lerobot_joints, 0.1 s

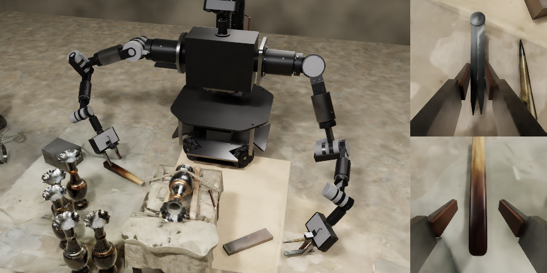R joints 99 -21 -121 -99 91 56 -59, 282 -512 80, 19 46 -87, 92 -38 0, 59. L joints -113 -69 106 -67 -54 71 66, 609 499 23, 22 -48 -85, -91 -42 0, 19. Camera 1856 374 1426, -80 -20 -56, -24 97 0
{"right_j1.pos": 99.0, "right_j2.pos": -21.3, "right_j3.pos": -121.1, "right_j4.pos": -99.2, "right_j5.pos": 91.5, "right_j6.pos": 55.5, "right_j7.pos": -59.1, "right_grip.pos": 80, "left_j1.pos": -113.2, "left_j2.pos": -68.6, "left_j3.pos": 105.5, "left_j4.pos": -67.0, "left_j5.pos": -54.4, "left_j6.pos": 71.2, "left_j7.pos": 65.8, "left_grip.pos": 25}

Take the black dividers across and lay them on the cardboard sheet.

{"right_j1.pos": 99.0, "right_j2.pos": -21.3, "right_j3.pos": -121.1, "right_j4.pos": -99.2, "right_j5.pos": 91.5, "right_j6.pos": 55.5, "right_j7.pos": -59.2, "right_grip.pos": 80, "left_j1.pos": -113.3, "left_j2.pos": -68.9, "left_j3.pos": 105.5, "left_j4.pos": -65.8, "left_j5.pos": -54.3, "left_j6.pos": 70.4, "left_j7.pos": 66.2, "left_grip.pos": 52}
